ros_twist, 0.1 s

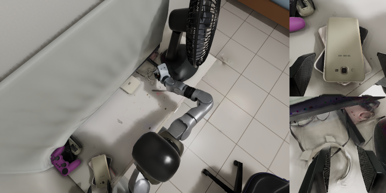R 296 -368 66, 80 -33 -51, -38 -93 0, 33. L 113 288 107, 67 -42 -61, -53 -85 1, 82. Camera 86 -10 884, 18 -21 -96, -76 -65 0

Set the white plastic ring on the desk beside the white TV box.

right_twist: {linear: {x: 0.024, y: 0.076, z: -0.018}, angular: {x: 0.06, y: 0.19, z: 0.62}}
right_gripper: {position: 0.032}
left_twist: {linear: {x: 0.000, y: 0.000, z: 0.000}, angular: {x: 0.00, y: 0.00, z: 0.00}}
left_gripper: {position: 0.082}
